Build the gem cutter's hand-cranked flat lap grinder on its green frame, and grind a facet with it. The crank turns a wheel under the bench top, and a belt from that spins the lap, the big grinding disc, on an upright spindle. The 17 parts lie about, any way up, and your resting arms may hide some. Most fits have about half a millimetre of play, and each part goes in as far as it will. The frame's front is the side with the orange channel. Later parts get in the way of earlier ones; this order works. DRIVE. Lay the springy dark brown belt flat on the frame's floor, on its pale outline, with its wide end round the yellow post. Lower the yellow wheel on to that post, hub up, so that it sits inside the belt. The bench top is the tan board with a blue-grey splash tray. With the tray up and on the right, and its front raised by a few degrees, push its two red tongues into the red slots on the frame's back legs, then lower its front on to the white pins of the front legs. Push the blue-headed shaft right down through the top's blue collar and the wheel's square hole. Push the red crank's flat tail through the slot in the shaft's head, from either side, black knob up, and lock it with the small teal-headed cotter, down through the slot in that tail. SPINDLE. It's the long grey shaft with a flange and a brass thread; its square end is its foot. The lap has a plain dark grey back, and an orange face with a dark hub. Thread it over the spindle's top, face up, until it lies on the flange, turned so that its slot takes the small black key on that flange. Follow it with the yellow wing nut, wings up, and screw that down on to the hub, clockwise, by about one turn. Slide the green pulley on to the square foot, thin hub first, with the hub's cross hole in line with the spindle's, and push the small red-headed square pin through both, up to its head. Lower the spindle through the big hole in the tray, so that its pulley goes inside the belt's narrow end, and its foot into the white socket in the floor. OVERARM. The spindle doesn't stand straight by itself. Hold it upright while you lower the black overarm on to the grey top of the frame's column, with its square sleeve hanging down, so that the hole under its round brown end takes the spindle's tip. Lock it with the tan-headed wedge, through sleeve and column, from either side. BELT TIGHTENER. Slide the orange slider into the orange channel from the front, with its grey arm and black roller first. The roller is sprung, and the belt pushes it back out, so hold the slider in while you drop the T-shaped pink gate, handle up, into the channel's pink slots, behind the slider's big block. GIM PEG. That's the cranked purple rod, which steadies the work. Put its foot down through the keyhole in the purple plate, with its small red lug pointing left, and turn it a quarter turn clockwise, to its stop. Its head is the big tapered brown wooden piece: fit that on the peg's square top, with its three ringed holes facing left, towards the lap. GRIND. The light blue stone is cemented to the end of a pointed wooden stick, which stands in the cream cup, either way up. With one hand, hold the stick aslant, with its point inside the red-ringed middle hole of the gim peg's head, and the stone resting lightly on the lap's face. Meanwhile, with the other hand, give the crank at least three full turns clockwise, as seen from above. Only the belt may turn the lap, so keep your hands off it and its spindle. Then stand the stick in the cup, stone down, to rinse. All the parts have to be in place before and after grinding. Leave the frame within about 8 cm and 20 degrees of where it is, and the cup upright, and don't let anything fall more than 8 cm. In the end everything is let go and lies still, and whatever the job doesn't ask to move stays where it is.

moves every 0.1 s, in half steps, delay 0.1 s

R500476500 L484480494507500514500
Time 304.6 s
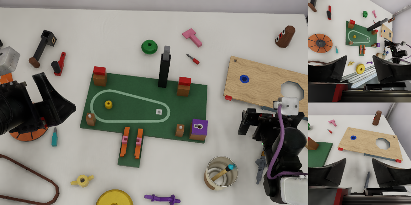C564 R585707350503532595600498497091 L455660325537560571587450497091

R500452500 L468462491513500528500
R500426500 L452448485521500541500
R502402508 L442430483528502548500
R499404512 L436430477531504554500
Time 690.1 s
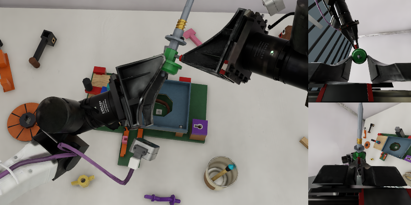C564 R517613330423538552556579525010 L509618331591463517529588537052

R479516510 L508500488502506501490
R479516510 L508502488502506501490
R485514512491500506491 L508500488502506501490
R488512514484504509491 L508500488502506501490
R491512513478508514491 L508502488502506501490
R496510514474512517491 L509502487502506501490
R494510513482508512491 L509502487503506502490
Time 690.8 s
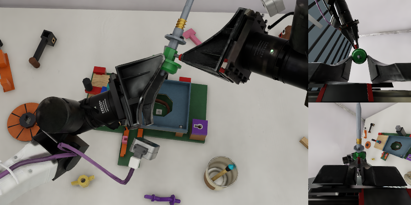C564 R517613331423538552554582519010 L509618331591463518529588538052

R493510510491504506491 L509502487502508504490
R492510512501498498491 L509504487501508503490
R492510512509494494491 L509504487501508503490
R489510512517490489491 L509504487501508503490
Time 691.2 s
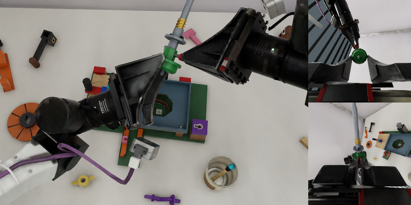C564 R517613331424538552553583517010 L509618331591462518529588538052

R489510512522488486491 L509504487502506504490
R487508513526486483491 L509502487503506502490
R487506513528484483491 L507500486503506502490
R489502512527486484491 L503498492
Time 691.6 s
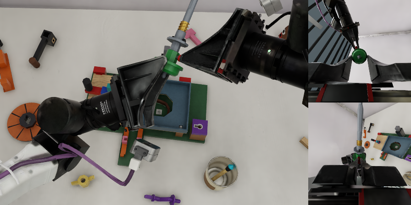C564 R516614331423539551557578526010 L511618330592464516529589537052

R491498511525488488491 L499498497
R489498512512496496491
R488500514501502503491
R486502514492506509491
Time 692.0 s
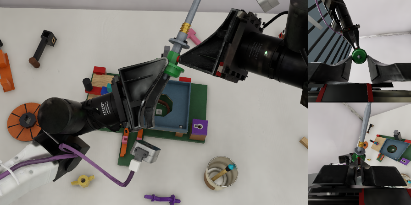C564 R516614331423539551559574532010 L511618330592464516529589537052

R486502514486510514491
R486502514487508513491
R486504514492506509491
R488504514496502507491
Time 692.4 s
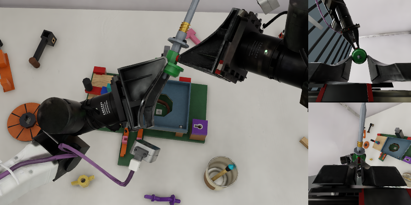C564 R516614331423539551557578526010 L510618330592464516529588537052

R488504514
R488504514
R488504514
R488504514
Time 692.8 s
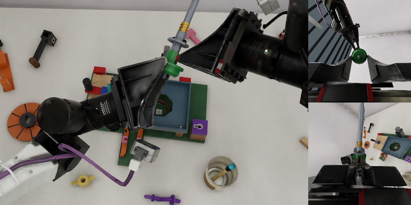C564 R516614331423539551557579525010 L510618330592463516529588538052

R488504514
R488504514501500503524
R488504514501500503524
R488504514501500503521
R494502508 L491498513497494498490
R499496504 L491498513497494498490
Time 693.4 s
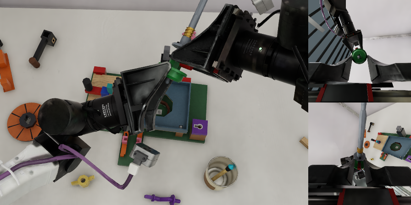C564 R514615332423540550556579523031 L512618328593464512529588537052

R499496504 L491498513497494498490
R502494501 L492498512497494498490
R504492498 L493498510
R508492496 L494498508
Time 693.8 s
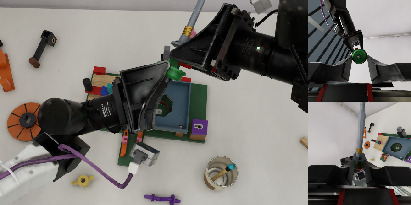C564 R514616333423539551556580524031 L511618329593464512529588538052

R508492496 L496498507
R506492494 L496498507
R509492494 L496500507
R509494494 L497500505
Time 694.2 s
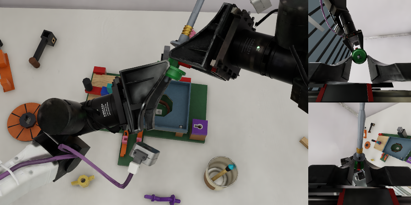C564 R514615333423538551555580524031 L511618329592464513529588538052

R509494494 L499500504
R509494494 L499500504
R507496493 L499502504
R507496493 L499502504
R506496492 L499502504
R504496493 L499502504
R504498493 L499502504
R502500497
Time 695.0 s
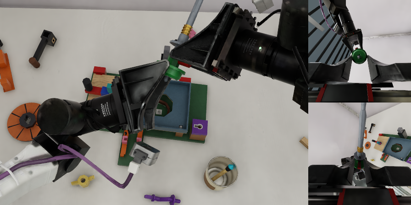C564 R514614333422537551555580525031 L511618329592464513529588538052

R503504499
R501504498
R501504498
hold
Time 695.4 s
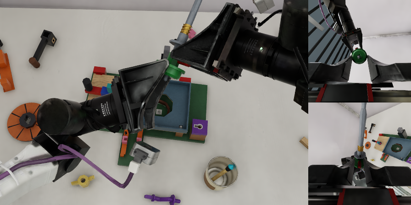C564 R514614332422537551555580525031 L511618329592464514529588537052

hold
hold
hold
hold
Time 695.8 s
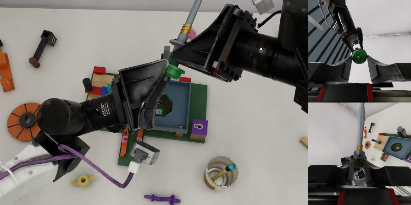C564 R514615332423538551555580524031 L511618329592464514529588537052

hold
R519488486
R538480472
R550472461
R552468455
R542472456
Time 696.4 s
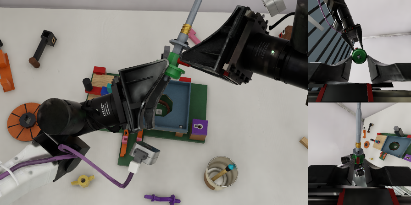C564 R521611329424538553556579524031 L511618329592464514529588537052

R524488468499494502500
R516498477496494499500
R512502482496494499500
R513500484496494499500
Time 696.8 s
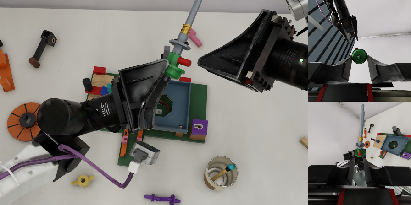C564 R525609325424537553556579525031 L511618329592464514529588537052

R513496484497494501500
R512494482
R512492482
R513492480
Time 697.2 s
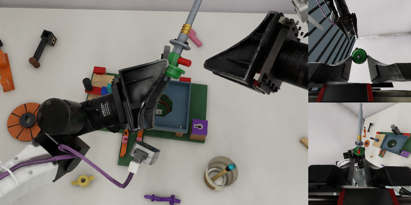C564 R527608324423538552556579524031 L511618329592464514529588537052

R509492482
R504496486
R499500490
R499502494
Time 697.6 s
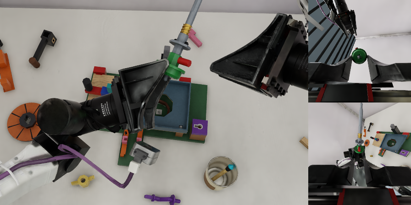C564 R528607322423537552555580525031 L511618329592464514529588537052

R498502496
hold
hold
hold
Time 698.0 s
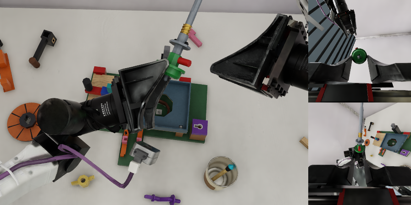C564 R528607322423537551555580525031 L511618329592464514529588537052

hold
hold
hold
R487502491496484499500 L492486502492490504490
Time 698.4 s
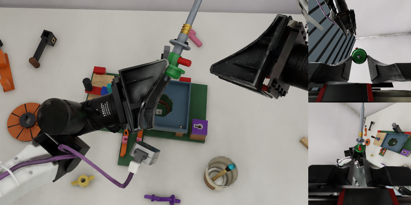C564 R528607321422537550554580526031 L511618329592464514529588537052

R474502481493468500500 L483472503483480511490
R458502472489454502500 L459458489479472517490
R446508473485446504500 L436436469479468520490
R447514474482446505500 L423434449489476517490
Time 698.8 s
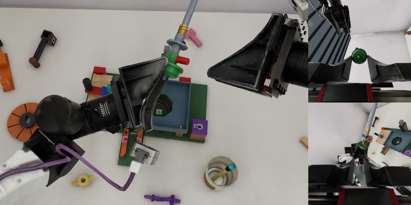C564 R524606318415537537549581532031 L507615328593472525520593529052

R451512472484450506500 L428454442490486515490
R460506471487454508500 L442482447489494517490
R462500467489456509500 L457506442493506514490
R460496466488454511500 L461506433499514509490
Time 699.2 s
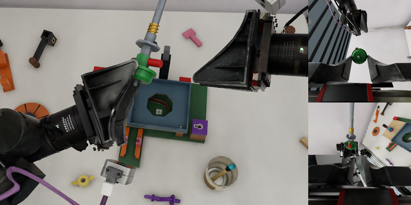C564 R519607316408536517539585536031 L496607318592477531515595526052

R461498469488456511500 L463498422506522502490
R455502470485454512500 L470514412511532498490
R455504470484456513500 L481532417511536498490
R458500469486460514500 L492542430510536499490
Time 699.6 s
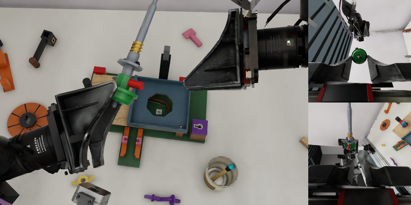C564 R515606313405532500529587539031 L490606309594475523518594528052

R471502476489470509500 L498536438513532499490
R482500483493482507500 L497522447515528496490
R488502492495488504500 L496516452516524494490
R489504495496492502500 L494512458516520494490
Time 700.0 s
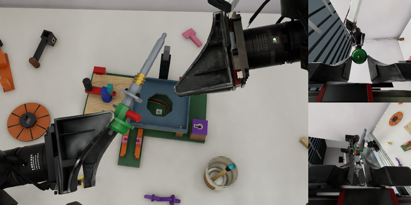C564 R512605310404527488520590539031 L490614301596475509521594527052

R489504498494492501500 L494508465515516496490
R489506498494494501500 L494508469514514497490
R490506501496494499500 L494508472512512496490
R493506500 L495512475509510497490
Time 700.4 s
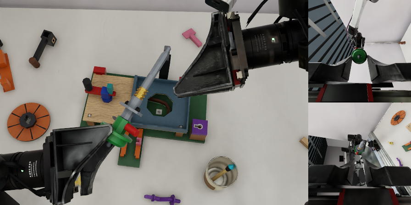C564 R511605310404526486519590538031 L490615298596474503524592530052

R496504502 L497514476508510498490
L496510481508508498490
R502498497 L497506486507506497490
R503496495 L498504492506504499490
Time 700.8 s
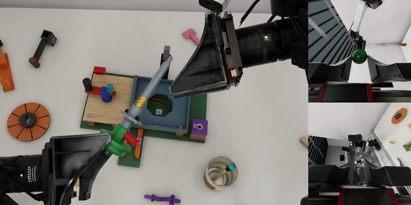C564 R510607311405526484519591537031 L490617296596473499526591531052

R502496497 L499504494
R502496497 L498504496
R502496497 L498504496
L499504497
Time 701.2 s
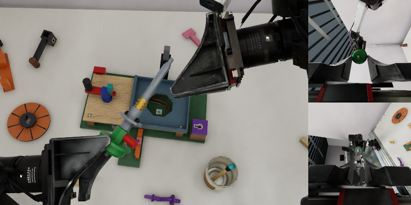C564 R510606310405526484519591537031 L489617295596473497527591532052

L499504497
hold
hold
hold
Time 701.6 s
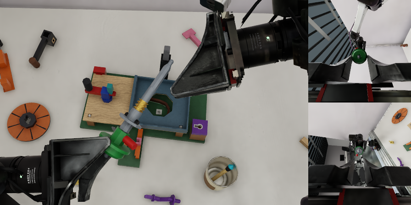C564 R510606310405526484519591537031 L489617295596473496527591533052

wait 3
R484502499501500503500
R469506499502498504500
R461506501
R462500503507500504500
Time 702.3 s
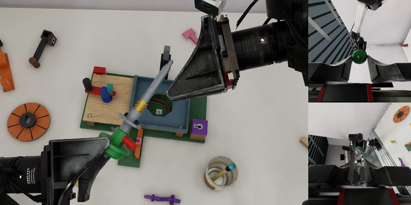C564 R507608308405526480517592536031 L489617295596473496527590533052

R469498511507504504500
R473500511506508502500
R478500512504508501500
R479498510506508502500
